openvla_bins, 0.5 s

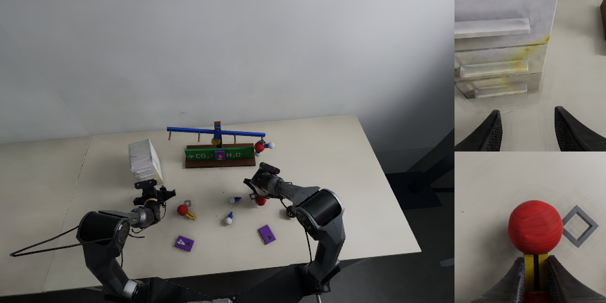R 155 170 1007, 19 34 92, 88 36 -31, 19. L -297 162 1023, -14 -27 95, 97 -22 8, 45. Camera 983, -3 -56 -83

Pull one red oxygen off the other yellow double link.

113 151 108 95 116 160 0 172 118 106 150 163 143 153
